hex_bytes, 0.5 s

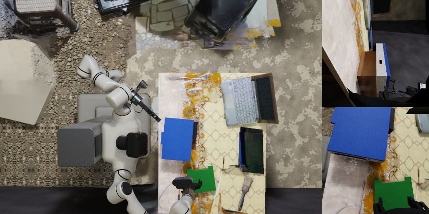R 158 1857 -452, 22 96 18, 97 -24 9, 61. L -31 1886 -115, 74 -3 -67, -2 -100 1, 51. Camera 1998, -1 100 -3, 100 1 0

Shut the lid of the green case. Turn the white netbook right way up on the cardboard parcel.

8008008008008008000018549787F080880280128B
